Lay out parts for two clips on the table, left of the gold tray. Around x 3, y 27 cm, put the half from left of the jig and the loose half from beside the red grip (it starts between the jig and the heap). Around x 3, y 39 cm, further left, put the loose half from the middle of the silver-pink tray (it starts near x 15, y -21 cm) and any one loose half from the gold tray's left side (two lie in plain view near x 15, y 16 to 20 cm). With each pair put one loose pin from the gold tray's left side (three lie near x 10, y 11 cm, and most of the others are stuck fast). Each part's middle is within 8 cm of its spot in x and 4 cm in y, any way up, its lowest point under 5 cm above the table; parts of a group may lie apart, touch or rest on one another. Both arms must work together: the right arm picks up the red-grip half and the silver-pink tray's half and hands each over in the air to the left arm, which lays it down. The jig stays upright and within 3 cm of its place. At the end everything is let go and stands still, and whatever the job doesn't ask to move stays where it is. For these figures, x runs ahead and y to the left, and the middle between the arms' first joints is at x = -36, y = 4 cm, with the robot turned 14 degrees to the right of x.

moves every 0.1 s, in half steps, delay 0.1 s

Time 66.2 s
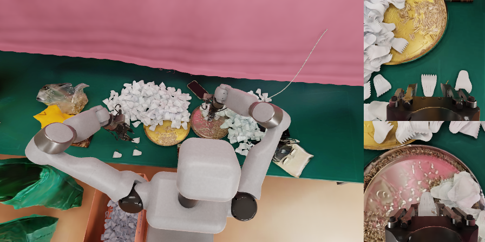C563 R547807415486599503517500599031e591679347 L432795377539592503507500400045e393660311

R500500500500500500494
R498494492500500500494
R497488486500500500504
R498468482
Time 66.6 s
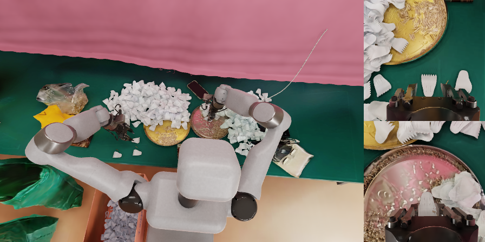C563 R547805413486599503517500599031e592676345 L432795377539592503507500400045e393660311

R497452483
R495420482
R495400479e492430458
R495432489e489452473
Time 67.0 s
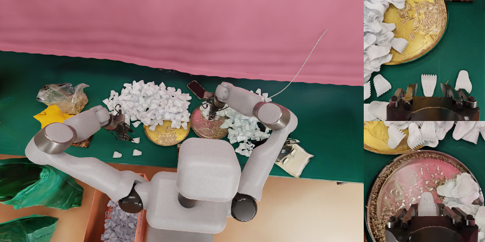C563 R546789410486599503517499598031e592670341 L432795377539592503507500400045e393660311

R501480496
R503506492
R501502496
R501502496
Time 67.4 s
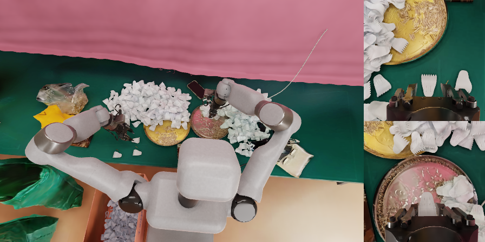C563 R546788410486599503517499599031e592666339 L433795376539592503507500400045e396657310

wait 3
L518484498e511486495
L561446486501498503500e541448482
L600414464503494507500e579410459
L606410434501494513500e601396438
L580434415497492515500e598412431
